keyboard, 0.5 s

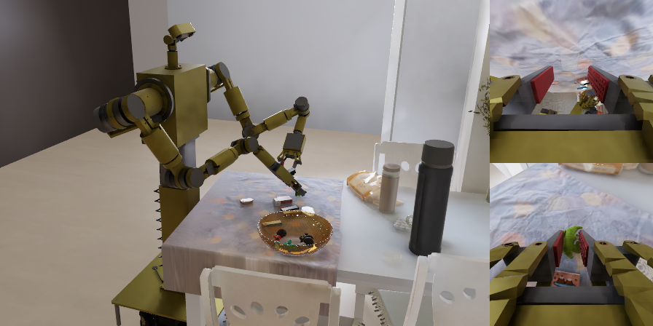R 243 831 1911, 62 72 29, 44 -2 -90, 22. L 200 807 2111, -29 64 -71, 92 -1 -39, 52. Camera 871, 0 34 94, 100 0 0

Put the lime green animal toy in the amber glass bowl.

R> a8 r76 s59 i2 e8 j3 x22
